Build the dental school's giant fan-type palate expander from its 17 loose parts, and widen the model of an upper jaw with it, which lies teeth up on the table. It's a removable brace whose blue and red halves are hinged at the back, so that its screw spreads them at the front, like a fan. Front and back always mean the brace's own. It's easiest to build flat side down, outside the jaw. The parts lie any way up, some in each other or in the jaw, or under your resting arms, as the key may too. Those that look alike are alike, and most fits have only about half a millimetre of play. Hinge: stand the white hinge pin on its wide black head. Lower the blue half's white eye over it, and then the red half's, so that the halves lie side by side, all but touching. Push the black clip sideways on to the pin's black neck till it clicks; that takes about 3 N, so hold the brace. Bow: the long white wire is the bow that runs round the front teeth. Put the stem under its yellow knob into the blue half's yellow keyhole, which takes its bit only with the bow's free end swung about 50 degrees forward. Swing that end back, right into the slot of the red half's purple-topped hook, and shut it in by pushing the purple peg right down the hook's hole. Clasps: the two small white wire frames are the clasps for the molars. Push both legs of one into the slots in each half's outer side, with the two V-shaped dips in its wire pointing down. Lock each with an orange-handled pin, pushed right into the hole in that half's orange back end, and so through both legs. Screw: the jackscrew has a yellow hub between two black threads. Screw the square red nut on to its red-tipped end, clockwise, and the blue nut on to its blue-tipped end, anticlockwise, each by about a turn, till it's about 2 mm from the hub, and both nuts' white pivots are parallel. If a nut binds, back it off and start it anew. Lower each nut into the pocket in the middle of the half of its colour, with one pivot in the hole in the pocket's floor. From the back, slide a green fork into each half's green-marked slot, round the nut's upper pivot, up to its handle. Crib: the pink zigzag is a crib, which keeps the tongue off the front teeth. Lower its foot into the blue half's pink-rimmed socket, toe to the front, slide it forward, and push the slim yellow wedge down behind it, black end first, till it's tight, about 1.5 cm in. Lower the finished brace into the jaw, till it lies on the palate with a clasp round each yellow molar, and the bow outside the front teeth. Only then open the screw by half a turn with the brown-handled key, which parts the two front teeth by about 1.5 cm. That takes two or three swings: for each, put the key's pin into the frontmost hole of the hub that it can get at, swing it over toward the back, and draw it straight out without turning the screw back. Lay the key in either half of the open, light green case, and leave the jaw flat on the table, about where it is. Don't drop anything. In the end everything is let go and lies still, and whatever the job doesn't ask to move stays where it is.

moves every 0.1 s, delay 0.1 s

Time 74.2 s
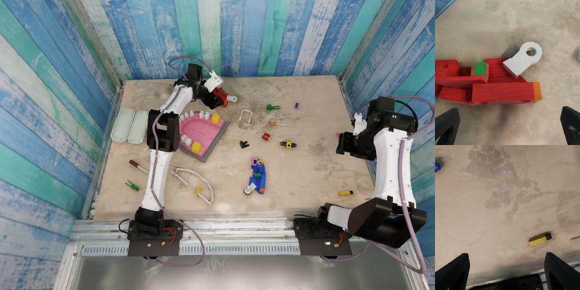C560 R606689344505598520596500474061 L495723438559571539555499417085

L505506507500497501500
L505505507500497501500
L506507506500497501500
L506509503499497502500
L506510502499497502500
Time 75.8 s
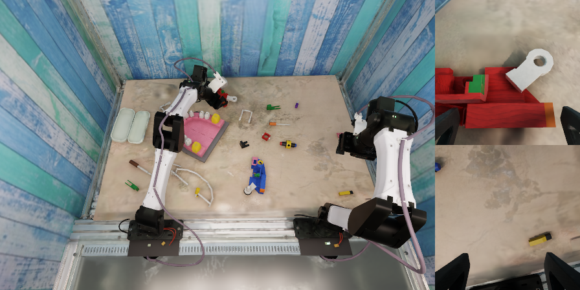C560 R606689344505598520596500474061 L499726441558571540557499418085

L500502501
hold
hold
hold
L500499501501501500460
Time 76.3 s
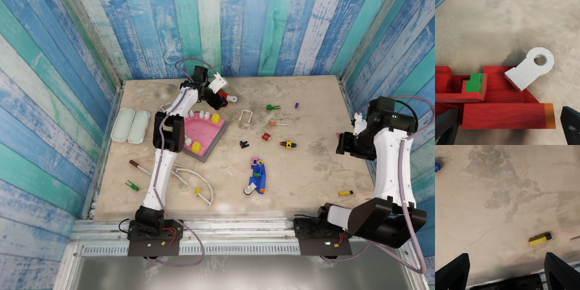C560 R606689344505598520596500474061 L499727442557571540558500418085

L500500500500501500460
L500500500500501500460
L500500499500501500460
L500500499500501500460
hold
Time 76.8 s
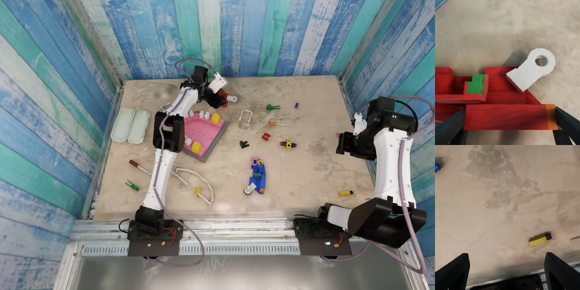C560 R606689344504598520597501475061 L499727442557571541558500418068

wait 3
R494502502501493502500
R488504505502487504500
R481507506503480506500 L500492497499501500490
R477510506504476508500 L500484495498501501490
R475512506505475509500 L504472488499504501490
R475514506505475508500 L509461481501506500490
R478512507505478507500 L510458480503507499490
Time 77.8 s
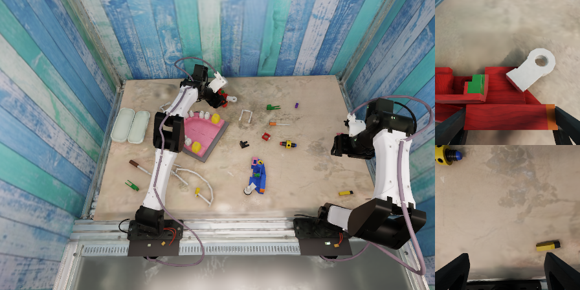C560 R600691345492597522600509497061 L499726439556574537556499417068

R479512507506479507500 L515450471504509498490
R479511507506479507500 L519444463504511497490
R479512506506479507500 L521438459506512496490
R478511506507479507500 L520437459507512496490
R478512506507480507500 L519439459507512495490
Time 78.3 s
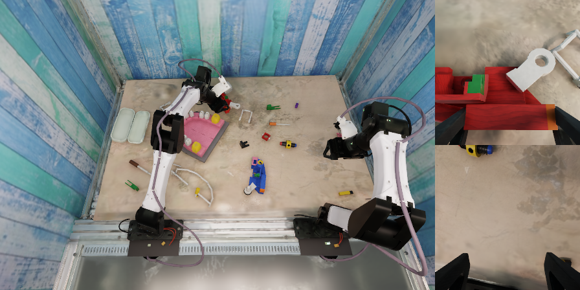C560 R595693346482596523598515515061 L503721426559576528547497412068

R478512505507480507500 L517443459507511495490
R483509505506484506500 L512452472507508495490
R483509504507484506500 L511455470507508495490
R481510504507483507500 L512456468507509495490
R479512503507482507500 L512456459506511495490
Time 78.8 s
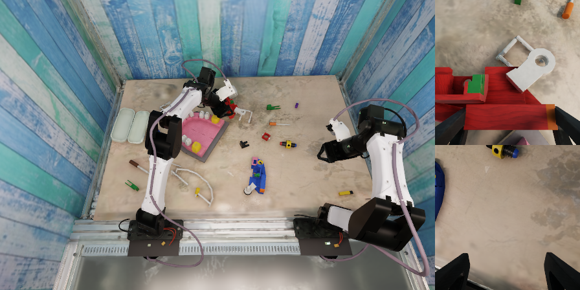C560 R590696346473593524593519532061 L507715413561576522538496408068

R478512503508481508500 L515452456508512494490
R477512503509481508500 L515452454508512494490
R477511503510480508500 L513454454508512494490
R476511503510480508500 L512459456508511494490
R477511503511480509500 L510464455507511494490
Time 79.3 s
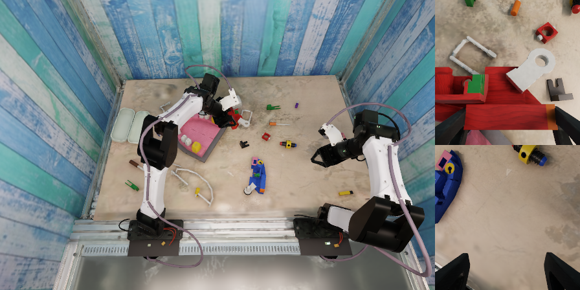C560 R584699346462589524584522550061 L511709395563576514525496403068

R477511502511481509500 L509467455507511494490
R477511501511481509500 L509469455507511493490
R476511501512481509500 L509470455507511492490
R476511500512481509500 L508471455507511492490
R476511500512482509500 L507473455507511492490
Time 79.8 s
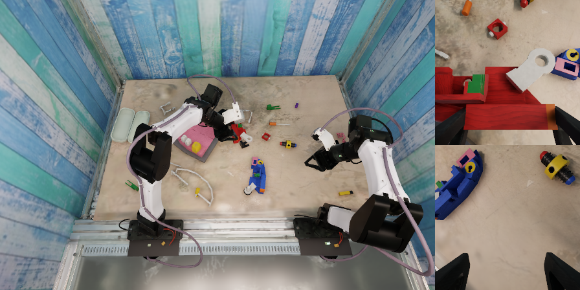C560 R578703346451584523571523566061 L513707376564576505513496401068

R476510500512482509500 L506476455507511492490
R476510499513482509500 L506479455506511492490
R476511498513482510500 L505482455506511492490
R476511498513482510500 L504484455505511492490
R477510498514483510500 L503485456505510492490
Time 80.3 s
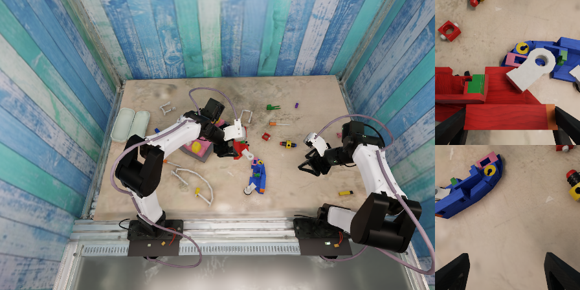C560 R572707345442578522557520580061 L513709357565576497501496400068

R476510498514483511500 L503487457505510492490
R476511497514483511500 L502489457505510492490
R477511496514483511500 L502491459505510492490
R475513495515482512500 L502496467504508493490
R475514494515482512500 L502499476503506493490
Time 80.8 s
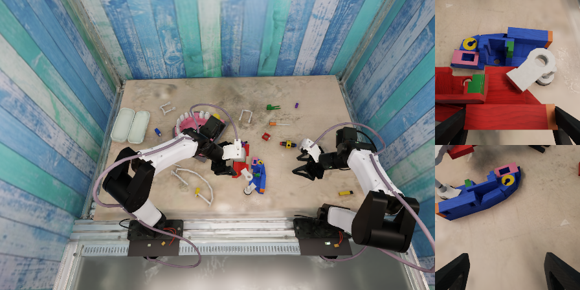C560 R567711344432570522541511590061 L512712340565575490489496401068

R478512495512485511500 L503497486503504493490
R479511494512486511500 L504491494504502493490
R480510494511487511500 L506484498504502492490
R481511492509488511500 L507482499504502492490
R483509492507490510500 L506482498504502493490
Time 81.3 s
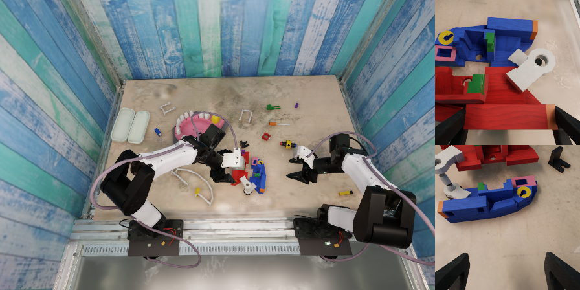C560 R561716342424562520527503596061 L512716337565575489487496401068

R486507492505492509500 L505483497503502493490
R487507490503493508500 L505483497503502493490
R488508488501494507500 L504485497503501494490
R488509486499494507500 L503491497501501496490
R489508487499495507500 L501497498
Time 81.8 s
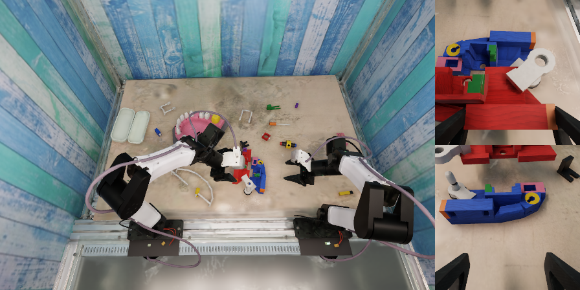C560 R559718341421559518522499598061 L513712337569572490486500401068

R490506489499496507500
R491505490499496507500
R491503491499496506500 L499502501
R492503491498497506500 L499502501
R492503491499497506500
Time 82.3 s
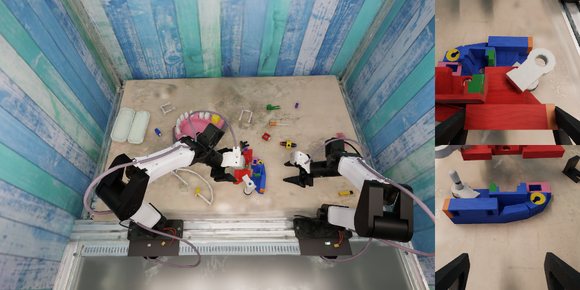C560 R558719340421558517521499598061 L513711337569571490485500401068

R492503491499497506500
R493502492499497505500
R496501495499498503500
R498500498
hold
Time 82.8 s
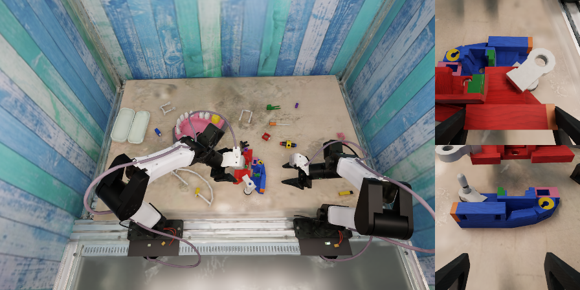C560 R557719339417555515518501598061 L513711337569571490485500401068

hold
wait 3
L500506502501500500490
L501509503
L501511504501500499490
L501511503
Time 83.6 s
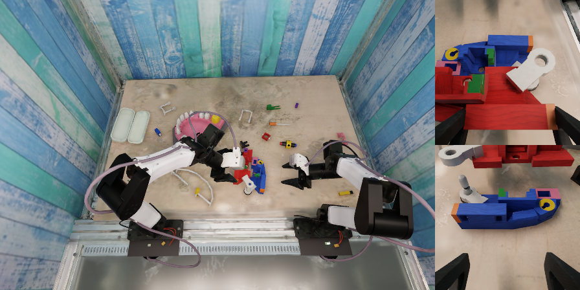C560 R557719338417554515518501598061 L513713337569572489485499401068

L500509503
L500508502501500500490
L499508502
L499508502
L499507502
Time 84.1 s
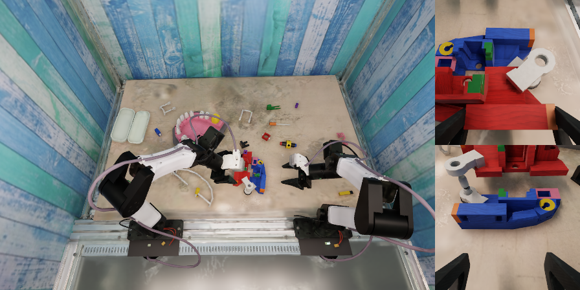C560 R557719338417554515518501598061 L513717336569572489485499401068

L499504502
L500502503
L500501503
L499502503
L499502503
